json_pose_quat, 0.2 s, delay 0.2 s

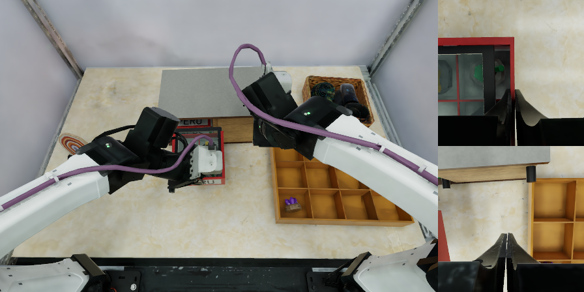R 331 -106 186, 67 -2 -74, -3 -100 1, 0. L 226 51 142, 8 -72 -69, -100 -3 -8, 4. Camera -5 -5 709, 50 2 -87, 0 -100 -2
{"right": {"position": [0.331, -0.106, 0.186], "rotation": [0.007, 0.933, -0.011, 0.358], "gripper": 0.000}, "left": {"position": [0.226, 0.051, 0.142], "rotation": [0.248, 0.648, -0.651, 0.309], "gripper": 0.004}}

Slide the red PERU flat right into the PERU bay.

{"right": {"position": [0.297, -0.110, 0.170], "rotation": [-0.005, 0.872, -0.002, 0.489]}, "left": {"position": [0.217, 0.084, 0.132], "rotation": [0.261, 0.657, -0.646, 0.287], "gripper": 0.000}}
